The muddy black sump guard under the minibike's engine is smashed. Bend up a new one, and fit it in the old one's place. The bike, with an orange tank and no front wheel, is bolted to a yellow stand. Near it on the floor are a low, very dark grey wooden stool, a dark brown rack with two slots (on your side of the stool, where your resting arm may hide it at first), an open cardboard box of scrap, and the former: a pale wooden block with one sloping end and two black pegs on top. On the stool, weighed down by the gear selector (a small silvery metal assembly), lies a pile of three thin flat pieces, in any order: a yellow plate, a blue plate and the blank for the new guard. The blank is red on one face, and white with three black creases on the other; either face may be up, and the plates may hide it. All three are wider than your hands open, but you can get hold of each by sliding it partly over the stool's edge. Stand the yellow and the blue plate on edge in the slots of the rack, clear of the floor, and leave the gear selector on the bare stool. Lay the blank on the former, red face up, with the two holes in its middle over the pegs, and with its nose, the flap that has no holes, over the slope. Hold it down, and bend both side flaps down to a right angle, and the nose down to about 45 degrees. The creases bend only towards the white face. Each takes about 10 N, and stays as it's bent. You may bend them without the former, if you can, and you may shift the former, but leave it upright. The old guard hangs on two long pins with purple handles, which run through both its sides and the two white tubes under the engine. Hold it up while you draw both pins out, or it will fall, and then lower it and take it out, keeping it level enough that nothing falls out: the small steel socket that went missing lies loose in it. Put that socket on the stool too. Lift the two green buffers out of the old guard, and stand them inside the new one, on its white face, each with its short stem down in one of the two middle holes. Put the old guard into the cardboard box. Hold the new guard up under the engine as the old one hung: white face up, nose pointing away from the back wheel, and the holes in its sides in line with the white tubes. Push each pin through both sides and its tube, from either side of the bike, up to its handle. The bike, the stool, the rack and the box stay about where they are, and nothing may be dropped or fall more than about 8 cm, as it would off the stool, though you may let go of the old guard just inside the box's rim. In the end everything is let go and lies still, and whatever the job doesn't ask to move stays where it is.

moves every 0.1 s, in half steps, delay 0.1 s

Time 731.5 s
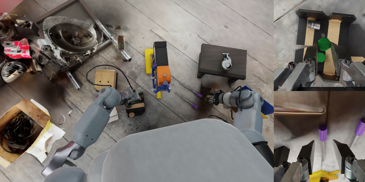C576 R607787312460587529443501418030e598691214 L495783305537592510529498404020e425694219

L432484483e476488459
L430490484500496500490
L426496483
L426498481
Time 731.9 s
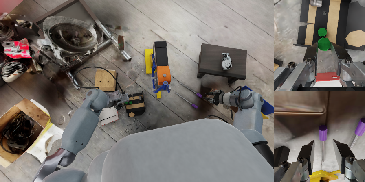C576 R607787312460587529443501418030e598691214 L482780302537592510530499405020e419691212

L426504481
L428510484
L432514483
L451512488
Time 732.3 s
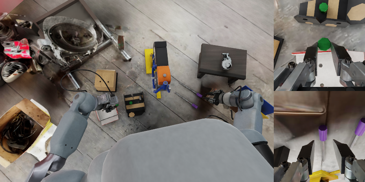C576 R607787312460587529443501418030e598691214 L468781299537592510530499405020e412687207

L461510490
L467510492
L462510488
L469508490
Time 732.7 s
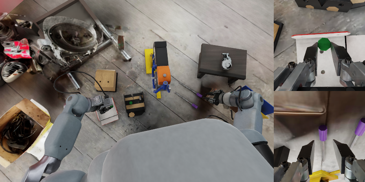C576 R607787312460587529443501418030e598691214 L460782297537592510530499405020e410684206

L475508493
L481506494
L483506495
L483504495
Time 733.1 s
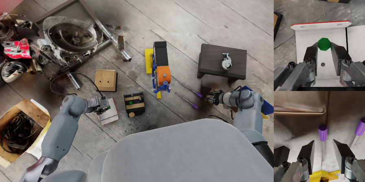C576 R607787312460587529443501418030e598691214 L456784296537592510530499405020e408683205

L483504495
L483504495500498500490
L489504496
L493504497
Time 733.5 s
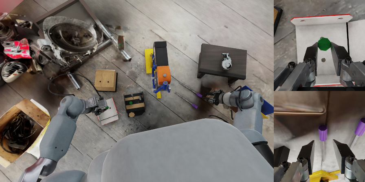C576 R607787312460587529443501418030e598691214 L454784295537592511530499405020e408683204

hold
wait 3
L506514501
L513524505
L519526506
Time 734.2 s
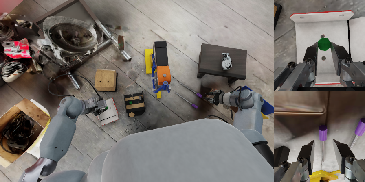C576 R607787312460587529443501418030e598691214 L454787295537592511531499405020e408683204

L517520507
L511518506
L509512506
L507512503
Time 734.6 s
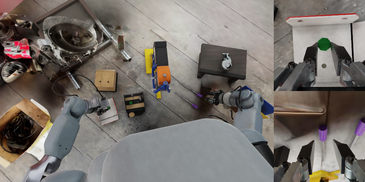C576 R607787312460587529443501418030e598691214 L456790296537592511531498405020e411685206

L506512503
L506514501
L504514503
L504508503
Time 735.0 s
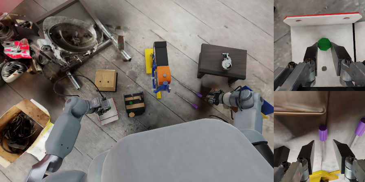C576 R607787312460587529443501418030e598691214 L456793296537592511531499405020e412686207

L504504503
L504500503
L504500503
L504498503
L504498503
L504498503
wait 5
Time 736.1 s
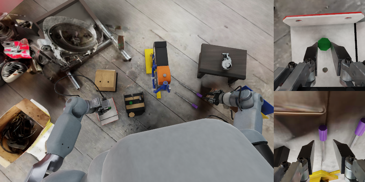C576 R607787312460587529443501418030e598691214 L457793297537592511531499405020e412686207

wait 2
L502502500
L504502501
L502504500
L500506500
L498506500
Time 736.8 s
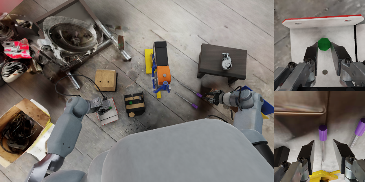C576 R607787312460587529443501418030e598691214 L457794297537592511531499405020e413687208

L498506500
L498506500500500500514
L500504500500500500511
L500502500500500500509
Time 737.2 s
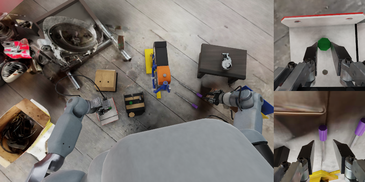C576 R607787312460587529443501418030e598691214 L457795297537592510531498405024e413687208

hold
hold
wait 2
L500480500
L500460500
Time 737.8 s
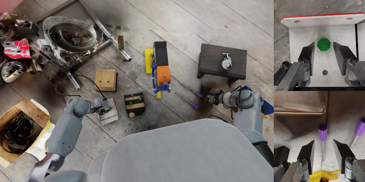C576 R607787312460587529443501418030e598691214 L457794297537592510531498405030e413687208

L498448500
L498448500
L500468500
L500488500
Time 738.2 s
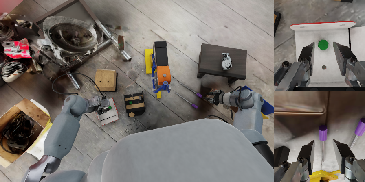C576 R607787312460587529443501418030e598691214 L457786297537592511531499405030e410685206

L499500496
L499500496
hold
hold
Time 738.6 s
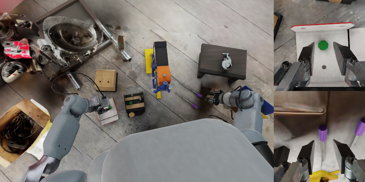C576 R607787312460587529443501418030e598691214 L458785297537592511531499405030e410685206

hold
L529480506500504502500
L562460514499510504500
L587466525502514502500
L584484527502512502500
L572496518499510504500
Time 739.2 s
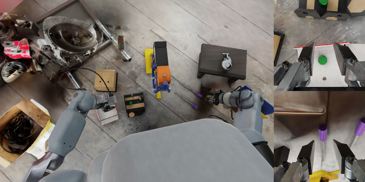C576 R607787312460587529443501418030e598691214 L468780299535593508525499403030e412686210

L546496513500508502500
L537504511500506502500
L531510510500506502500
L539508510
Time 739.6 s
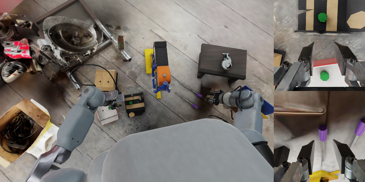C576 R607787312460587529443501418030e598691214 L477780301533594505521498402030e416689216

L527508509500504502500
L521506506
L519504506500504502500e524512505
L515504505e524512503
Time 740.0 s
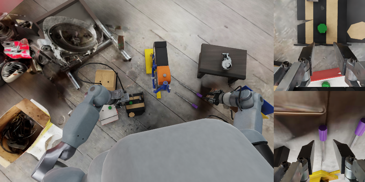C576 R607787312460587529443501418030e598691214 L482782303532595504518498402030e419691219

L519504506
L516506503500502500500
L516506503
L511502504
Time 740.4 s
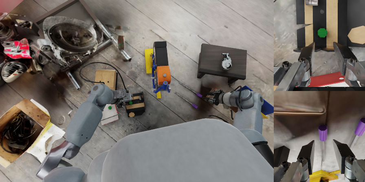C576 R607787312460587529443501418030e598691214 L486783303532595503517498401030e422693220

L505500505
L501500504
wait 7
L524502513501502496505
L543504521502502492505
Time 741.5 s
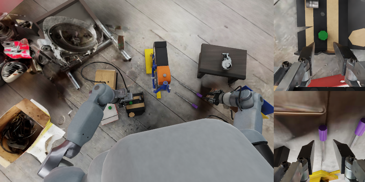C576 R607787312460587529443501418030e598691214 L487783304532595504516498401030e423693221

L547502521502502490500
L522504510
L517504509501500496506
L520502510501500496506
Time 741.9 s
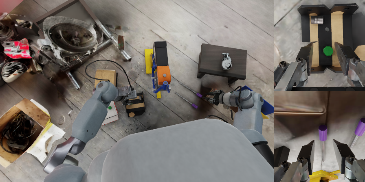C576 R607787312460587529443501418030e598691214 L494783308537593504515499401035e427695224

L522502510
L518502510499500496500
L515502507
L511502508500500498500
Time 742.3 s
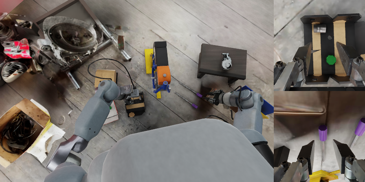C576 R607787312460587529443501418030e598691214 L498784309539592504515498401039e430695225

L511500508501500496500
L513502507
L509502506
L505500505
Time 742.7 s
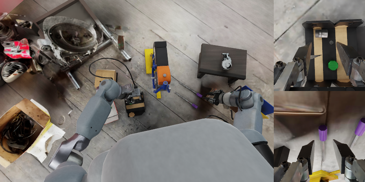C576 R607787312460587529443501418030e598691214 L500784311541591504514498401039e431696227

hold
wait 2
L508518502500502500500
L516532503
L515532499
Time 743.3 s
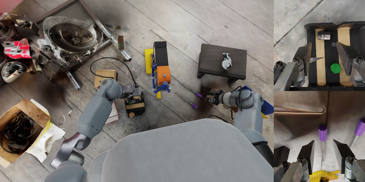C576 R607787312460587529443501418030e598691214 L502786312541591505514499401039e433696228

L511526498
L508524500500502500500
L510520500e497496518
L504516501e493494517
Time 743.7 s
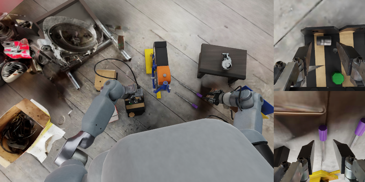C576 R607787312460587529443501418030e598691214 L505791312542591504513499401039e436697230

L498514500
L500516498
L506514499
L508514500
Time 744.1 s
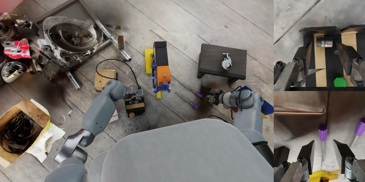C576 R607787312460587529443501418030e598691214 L505794312541591504513499401039e435696232

L502508500
L500504498e490496510
Le488494508
L494502499
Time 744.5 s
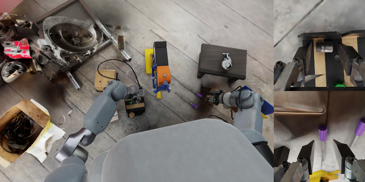C576 R607787312460587529443501418030e598691214 L507795312542591504513499401039e436696233

L494502499
L494502499
hold
hold
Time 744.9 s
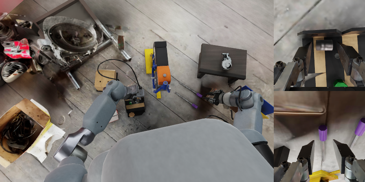C576 R607787312460587529443501418030e598691214 L506795312541591504513499401039e435696233

hold
hold
L500500500500500500460
L500500500500500500460
L500500500500500500471
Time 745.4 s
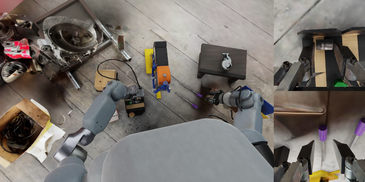C576 R607787312460587529443501418030e598691214 L506795312541591504513499401024e435696233

L500500500500500500476
L500500500500500500476
L500500500500500500476
L494470499
L486442497
L496430487500504498490
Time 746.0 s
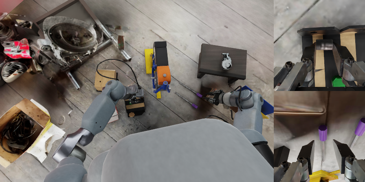C576 R607787312460587529443501418030e598691214 L504792311541591503513498401024e433695232

L512432472500506498490
L532456451502510498490
L544480441502514498490
L547494436500514498490
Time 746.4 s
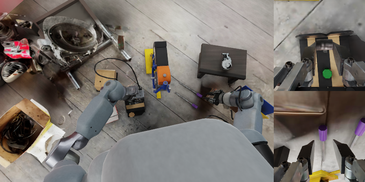C576 R607787312460587529443501418030e598691214 L507782306541591502508499400024e428694229

L550498444500514500490
L555502446500516500490
L559504450498516498490
L562510455498518498490
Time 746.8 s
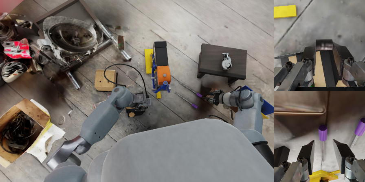C576 R607787312460587529443501418030e598691214 L516782295541591498499499400024e430695226

L563516459500518500490
L562516463500518500490
L545526476500514500490
L527534489500508500490
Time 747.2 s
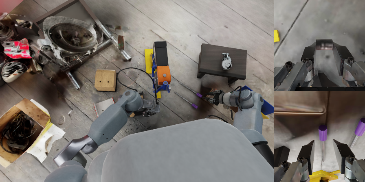C576 R607787312460587529443501418030e598691214 L527785288541591493487499401025e435697228

L516534491
L514526492500504500490
L512518492e503498515
L507516495e499498516
